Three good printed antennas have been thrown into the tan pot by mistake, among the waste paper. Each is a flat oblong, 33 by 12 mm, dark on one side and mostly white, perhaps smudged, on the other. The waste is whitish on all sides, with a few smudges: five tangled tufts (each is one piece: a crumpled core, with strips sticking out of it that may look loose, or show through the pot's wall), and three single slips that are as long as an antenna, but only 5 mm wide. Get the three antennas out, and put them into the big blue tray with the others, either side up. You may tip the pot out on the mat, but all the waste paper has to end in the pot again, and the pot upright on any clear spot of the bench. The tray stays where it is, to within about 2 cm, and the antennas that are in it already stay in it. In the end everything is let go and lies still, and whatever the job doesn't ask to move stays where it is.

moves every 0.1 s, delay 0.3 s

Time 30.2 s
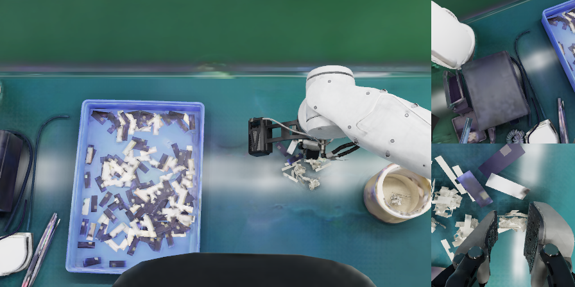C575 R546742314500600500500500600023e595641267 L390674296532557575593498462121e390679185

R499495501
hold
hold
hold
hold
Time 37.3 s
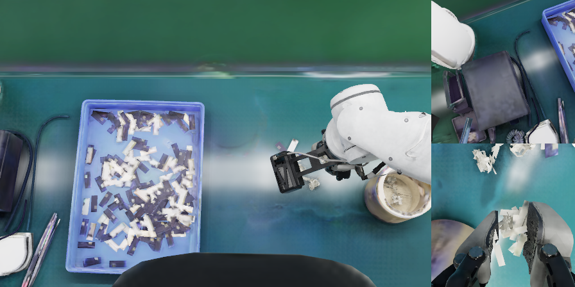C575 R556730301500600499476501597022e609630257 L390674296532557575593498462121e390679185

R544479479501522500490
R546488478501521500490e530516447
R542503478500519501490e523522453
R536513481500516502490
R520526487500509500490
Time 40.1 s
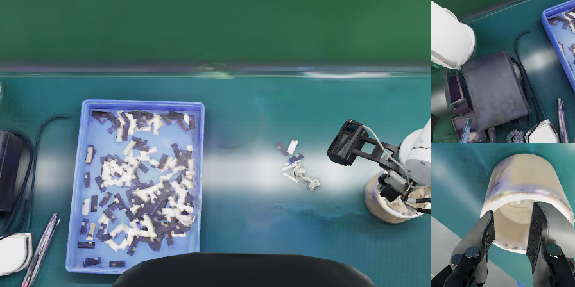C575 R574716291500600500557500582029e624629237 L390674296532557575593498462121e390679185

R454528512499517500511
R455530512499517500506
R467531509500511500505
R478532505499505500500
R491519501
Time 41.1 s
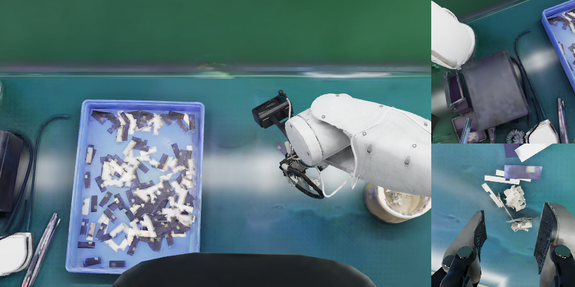C575 R542737301500600500587500550044e601640264 L390674296532557575593498462121e390679185

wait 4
R500507500
R500515500
R500520498
R500520497
R500512498500499500460
R500505498500499500460
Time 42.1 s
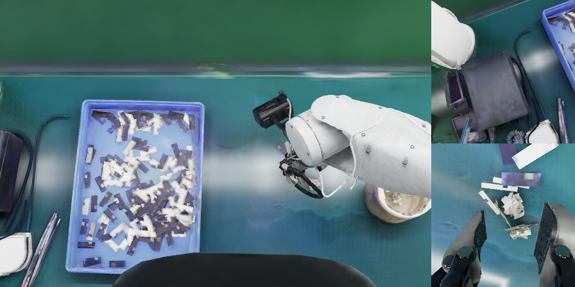C575 R542740301500600500587500549044e601642264 L390674296532557575593498462121e390679185

R499502498500499500470
R499502498499500500472
R499501498499500500472
R499501498500499500472
R499493498
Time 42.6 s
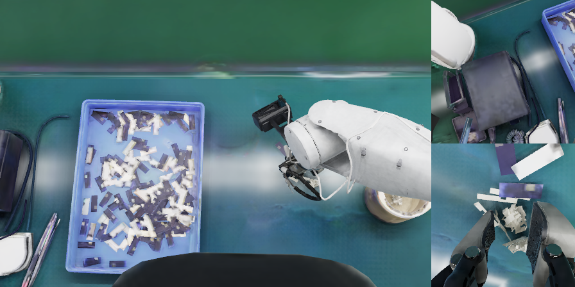C575 R542744301500600500587500550029e601644264 L390674296532557575593498462121e390679185

R499485498
R500479501
R500478503
R500486503e505499497
R500494503e503503498
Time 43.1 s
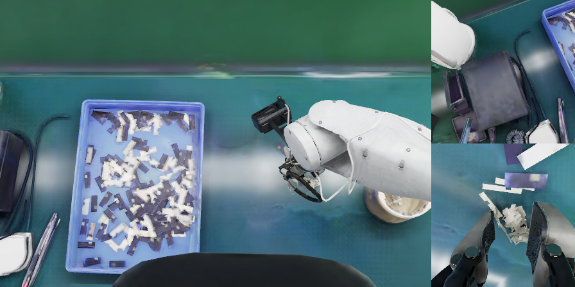C575 R542741300501600500586500551029e601643264 L390674296532557575593498462121e390679185

hold
hold
hold
hold
hold
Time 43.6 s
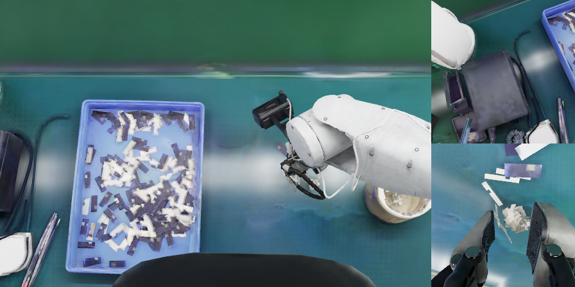C575 R542736301500600500586500551029e602642263 L390674296532557575593498462121e390679185

R509489498
R518478495
R530470492
R539467489
R544468487
R544469487
R547476486
R550483486
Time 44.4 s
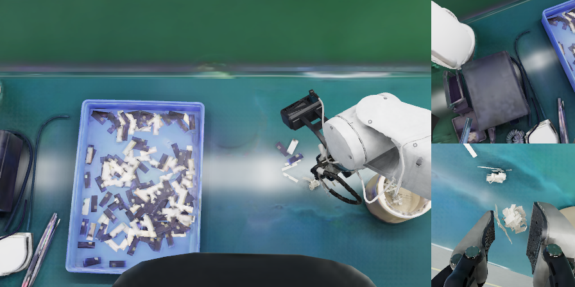C575 R553726297500600499586500551029e613636255 L390674296532557575593498462121e390679185

R551494484
R551501484
R534517489
R517530494
R505536496
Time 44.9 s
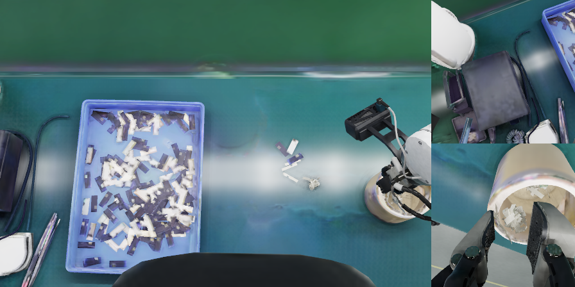C575 R581716289501600500586499551029e627634232 L390674296532557575593498462121e390679185

R501535496
R499520497499500500514
R500507497499500500507
R500501500499500500505
hold
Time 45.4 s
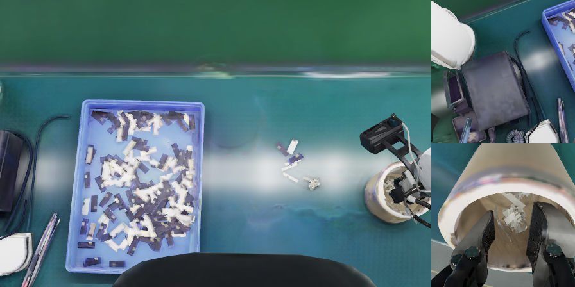C575 R587729287500600501586500550029e629636227 L390674296532557575593498462121e390679185

hold
hold
hold
hold
hold
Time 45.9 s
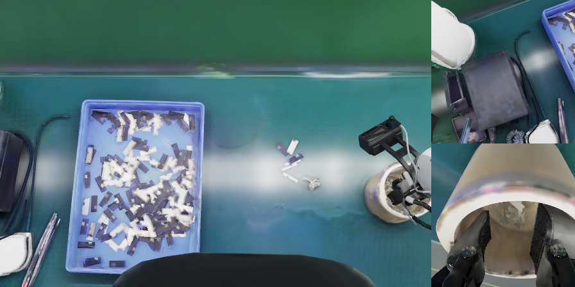C575 R587730287500600500587500550036e629637228 L390674296532557575593498462121e390679185

hold
hold
hold
R501485500
R502469499
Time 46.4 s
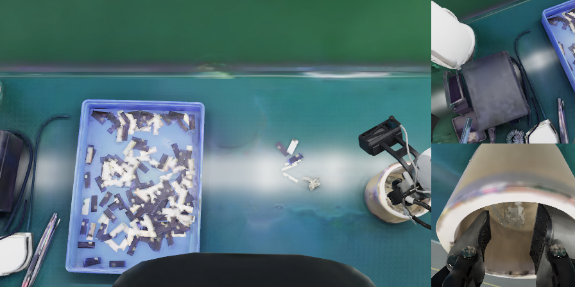C575 R587730287500600500587500550036e629637228 L390674296532557575593498462121e390679185

R487463505
R472465508
R455479511
R447493512
R448512509
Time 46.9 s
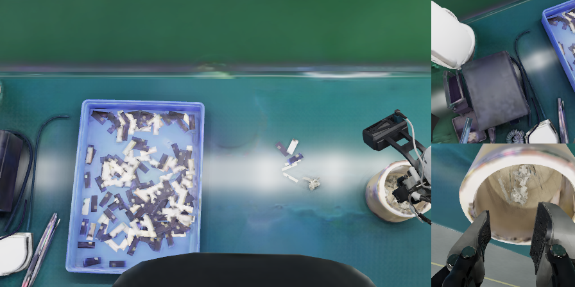C575 R584719286500600498587501549036e628635228 L390674296532557575593498462121e390679185

R453526507
R457535506500499500508
R459538505500499500508
R471537503499500500506
R481535501
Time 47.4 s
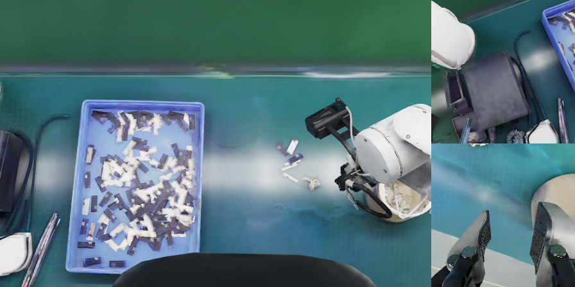C575 R560722292500600500587500550037e619634246 L390674296532557575593498462121e390679185

R492521501
R497507499e498508501
Re501505498
hold
hold
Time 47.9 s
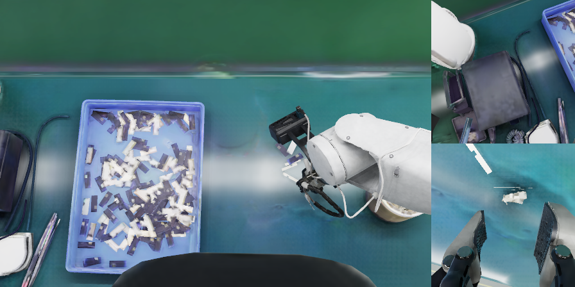C575 R549737293500600499587500550044e610641257 L390674296532557575593498462121e390679185

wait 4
R501508500
R501515500
R501519498
R500519498
R500512498500499500460
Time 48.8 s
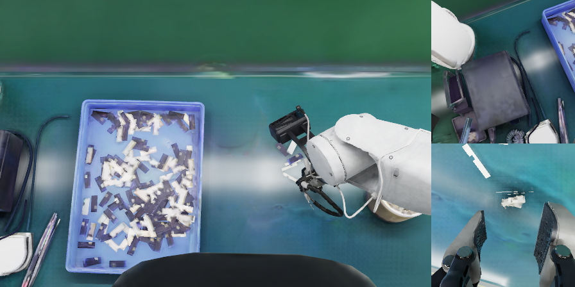C575 R549738294500600500587500550044e610643257 L390674296532557575593498462121e390679185

R500505498500499500460
R499501499499500500470
R500501498499500500478
R500501499500500500478
R499501499500500500478
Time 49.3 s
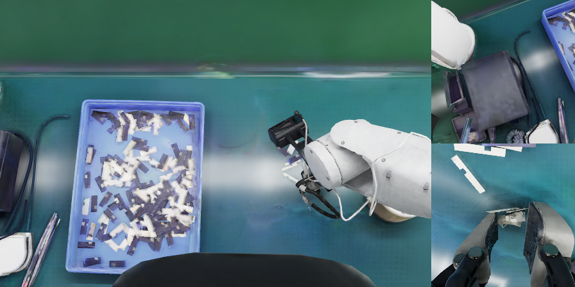C575 R549744294500600500587500550023e609645257 L390674296532557575593498462121e390679185

R499493499
R500485499
R500479501
R500478503
R499486502
R499494502e502502498
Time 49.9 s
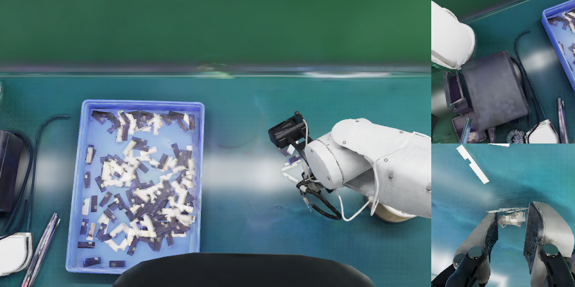C575 R549742293500600499587500550023e609644257 L390674296532557575593498462121e390679185

Re501504498
hold
hold
hold
R509486499500493500490
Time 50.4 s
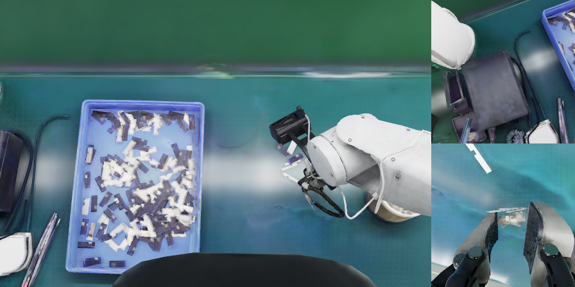C575 R549736293500600500587500550023e611643256 L390674296532557575593498462121e390679185

R518472497500486500490
R531461498501479500490
R538458496501473500490
R547464495501473500490
R552471494501473500490
R557485493501476500490
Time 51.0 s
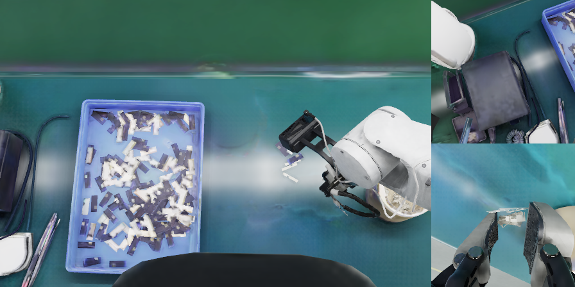C575 R558725291500600499571501571023e618637248 L390674296532557575593498462121e390679185

R558495492502479500490
R541515493501487500490
R521531496500493500490
R507538496499497500490
R502537497
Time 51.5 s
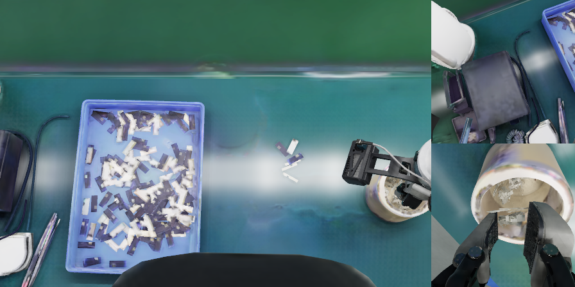C575 R584717287500600500532500595023e629635227 L390674296532557575593498462121e390679185

R500522498499500500514
R501508498499499499508
R500501500500500499505
hold
hold
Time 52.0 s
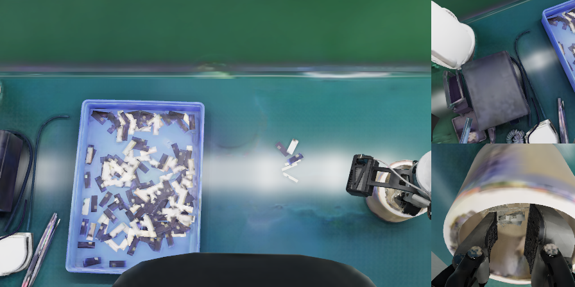C575 R588730286500600500528500596024e629638227 L390674296532557575593498462121e390679185

hold
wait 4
R502483499
R503466499
R487460510501492501500
R472464518501484501500
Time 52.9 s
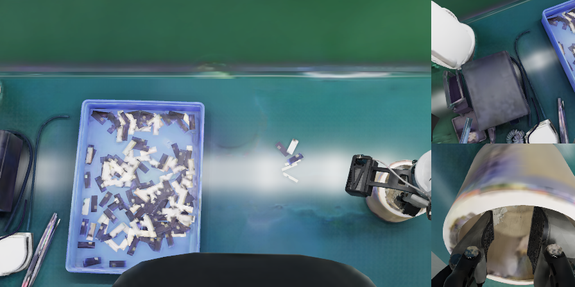C575 R588731286500600500528500596030e629638227 L390674296532557575593498462121e390679185

R457481525502478500500
R451496528502475500500
R448509526500475500500
R450516525500477500500
R450521524500477500493
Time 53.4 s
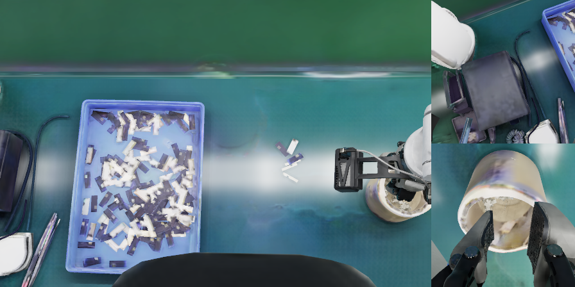C575 R578716291500600500508500600030e627634233 L390674296532557575593498462121e390679185

R451524523500478500493
R457522520499482500494
R464519517499485500500
R480510510500492500500
R493504502
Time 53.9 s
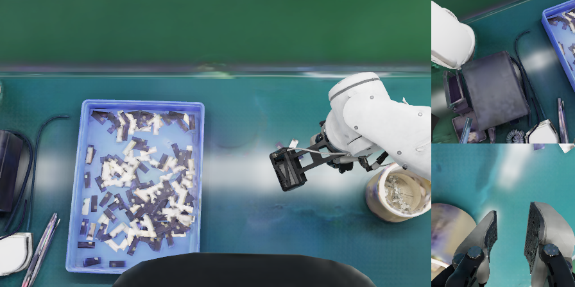C575 R551725305500600500462500592024e609636258 L390674296532557575593498462121e390679185

hold
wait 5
R498507505500489500500
R497514510500478500500
R501517513500472498500
R502518515501470498500e473483513
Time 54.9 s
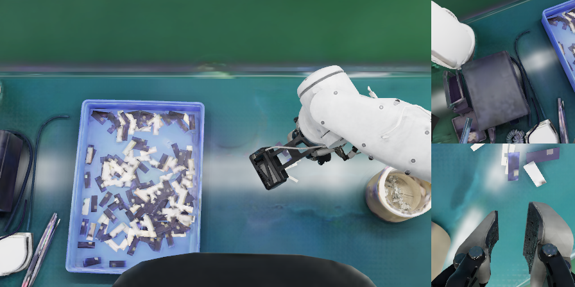C575 R543730308500600500450500587022e601639264 L390674296532557575593498462121e390679185

R502519513501471498500
R501518511500473498500
R500511506499486499500
R502504501500497499500e491495503
Re496494501
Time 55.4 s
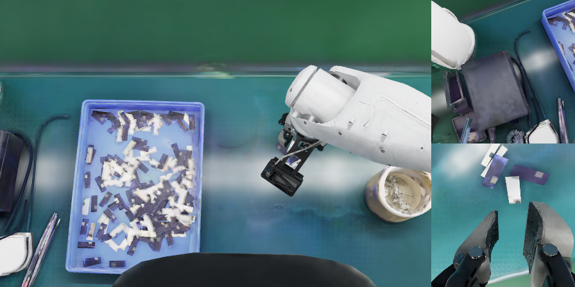C575 R541738315499600501415499552022e590630270 L390674296532557575593498462121e390679185

R502499500
hold
hold
hold
hold
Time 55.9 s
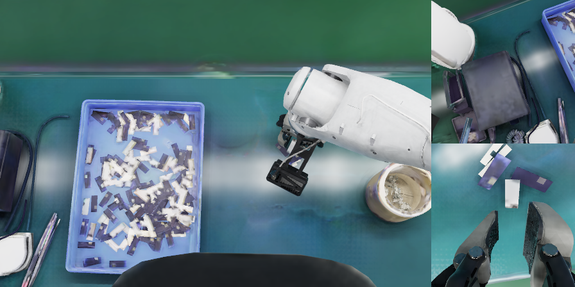C575 R541741315500600500411500546022e586629272 L390674296532557575593498462121e390679185

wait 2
R500502500
R500504501
R500506500e488494504
R501507499e486491504
R504505502
R503505502
R500505500
R500507499e487496503
R501507500e485494503
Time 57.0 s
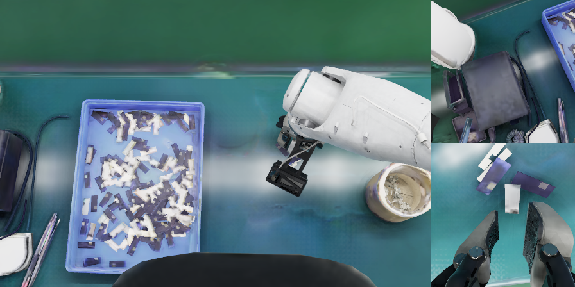C575 R541743316500600501411500546022e582627273 L390674296532557575593498462121e390679185

R503505502
R502504502
R501506500
R500500500
R500500500
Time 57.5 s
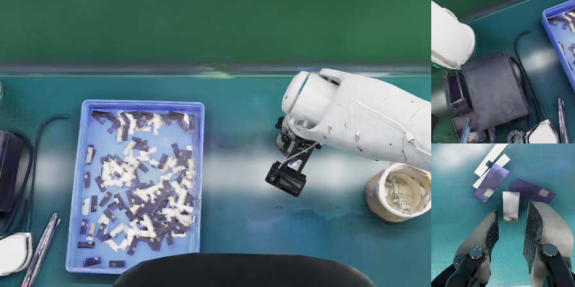C575 R541745316500600501411499545022e579626274 L390674296532557575593498462121e390679185

R501502501
R501502500
R500502499
R500503499
R500502499500500500478
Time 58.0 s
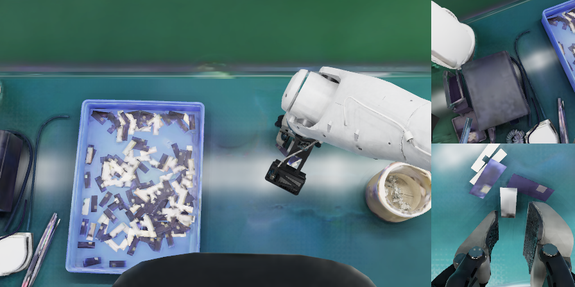C575 R541745317500600501411499546022e578626274 L390674296532557575593498462121e390679185

R500502499500500500478
R500501499500500500490
R500501499500500500491
R500501499500500500491
R500501499500500500491
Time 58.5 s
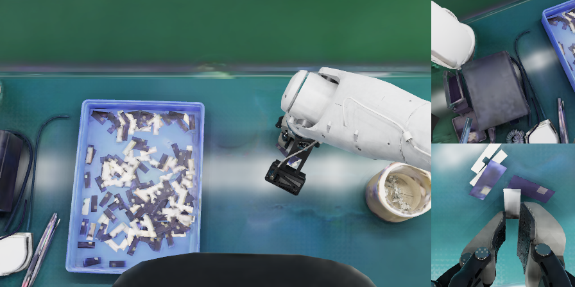C575 R541745317500600501411500545010e578626274 L390674296532557575593498462121e390679185

R500494499
R500487499
R500482501e496480498
R499481502e494479498
R501488502
R501495502
hold
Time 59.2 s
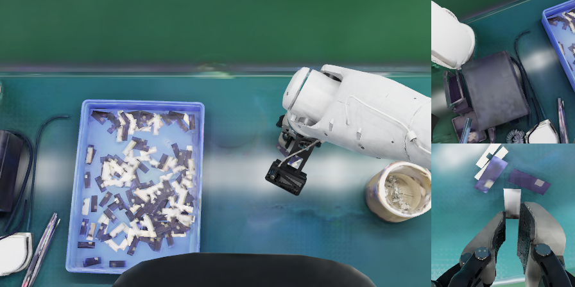C575 R541741316500600501411499546010e578623273 L390674296532557575593498462121e390679185

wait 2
R488490498500505500491
R476482495500511500491
R456480492500516501491
R446482490500521501491e470491503
R440484488500522501491e460490503
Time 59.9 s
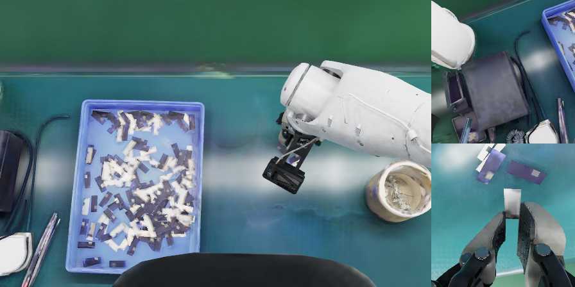C575 R539737315501600501414500551010e576619273 L390674296532557575593498462121e390679185

R444484490501522500491
R443488490501523500491
R442491490501524499491
R441495490501524500491
R441498489500524500491e468522500
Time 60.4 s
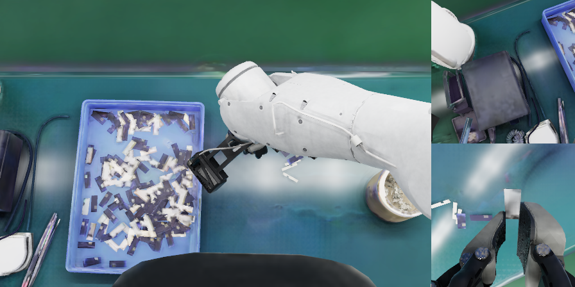C575 R512729310500600500442500582010e561616274 L390674296532557575593498462121e390679185

R447509488499522500491e473535502
R448519486499520502491
R467530490499511501491
R482535494499504500491e488541499
R495523498e499529501
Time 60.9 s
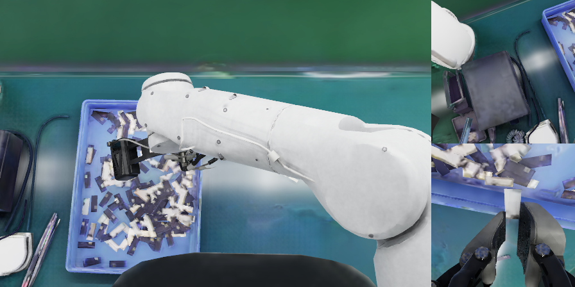C575 R486728306501600501479499598010e543622273 L390674296532557575593498462121e390679185

R496509494
R499501499499500501515
R501500501500500500515
R500500501500500500512
hold
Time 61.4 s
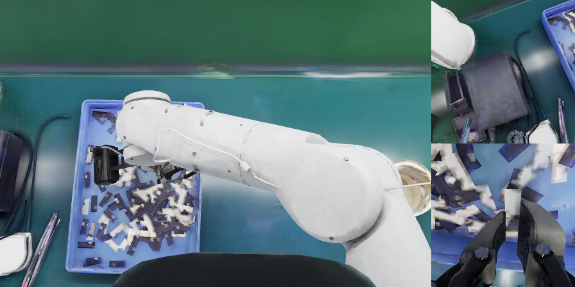C575 R477739303500600500490500599010e537636273 L390674296532557575593498462121e390679185

hold
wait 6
R504485500500501500500
R508470501
R526468507501510501500
R542474509501518501500e550484510
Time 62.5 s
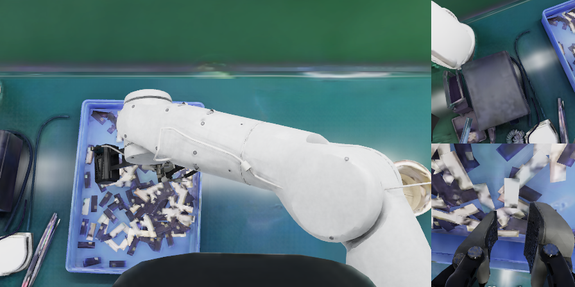C575 R477739303500600500489500599024e537636273 L390674296532557575593498462121e390679185

R554486510500522500500e556494508
R552495507499525501500
R555501507499526500500
R556504508500526500500
R554508508500527500500e547509495
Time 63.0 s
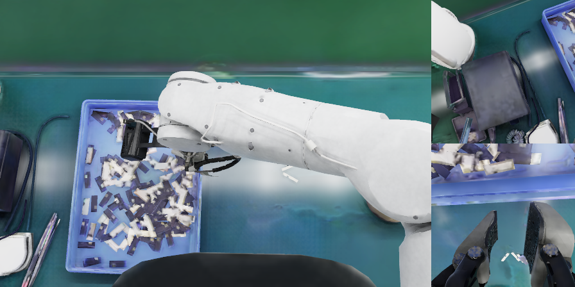C575 R494727306500600500517500599024e557628276 L390674296532557575593498462121e390679185

R552510507500527500500e545514493
R549514505499527501500
R547517505499526501500
R536523503499518500500
R525529501499510500500
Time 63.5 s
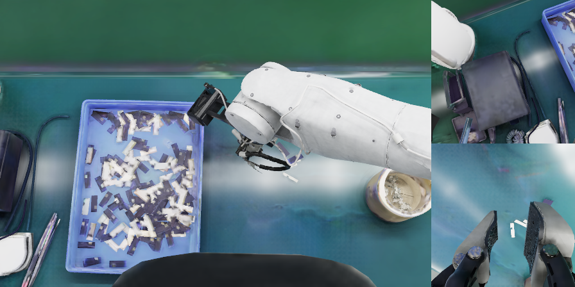C575 R521731310500600501561499579024e579630274 L390674296532557575593498462121e390679185

R512519500499504500500e507516497
R506507499e505509498
hold
hold
hold
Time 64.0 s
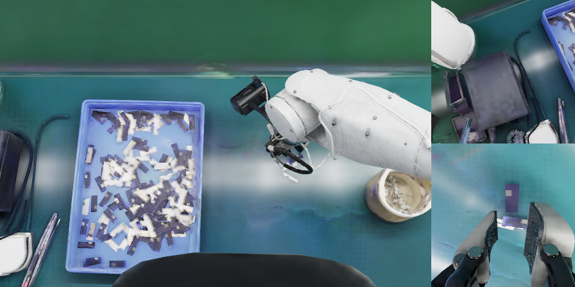C575 R535740311500600500577500563024e588636271 L390674296532557575593498462121e390679185

R500502500
R500505500
R500506500
R500506500
R501506500
R501506500
R501506500
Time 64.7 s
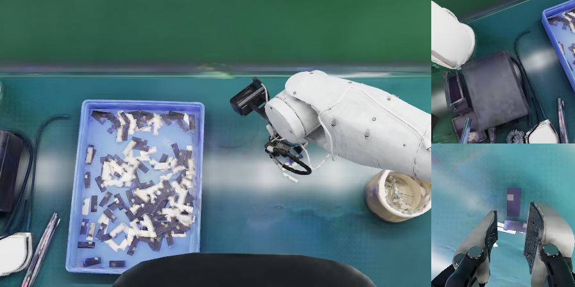C575 R535742311500600500578501563024e588638271 L390674296532557575593498462121e390679185

R500506500
R500506501
R501506500
R501506500
R500500500
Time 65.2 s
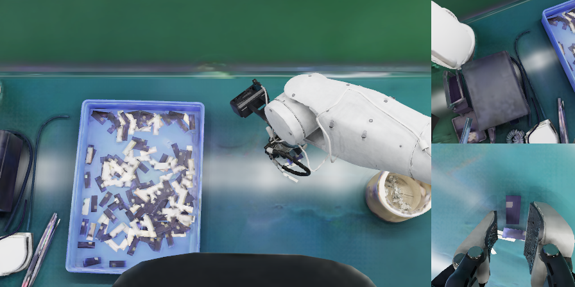C575 R535744311500600500578501563024e587639271 L390674296532557575593498462121e390679185

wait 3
R500501500
R500502500
R500502500500500500476
R500502500500500500476
R501501500500500500488
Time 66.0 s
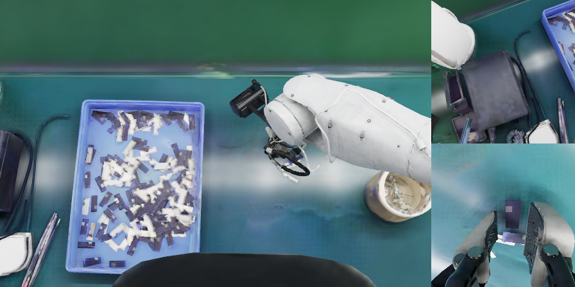C575 R535745312500600500578500563024e587640272 L390674296532557575593498462121e390679185

R501501500500500500491
R501501500500500500491
R501501500500500500491
R501494500
R501487500
R500482501
R499480502
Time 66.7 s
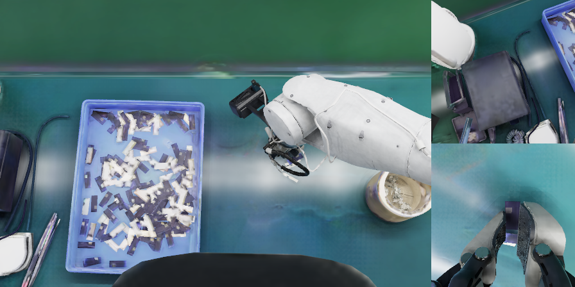C575 R534745311500600499577501563010e587640272 L390674296532557575593498462121e390679185

R499487502
R499494502
R499498501
R499498501
R499498501
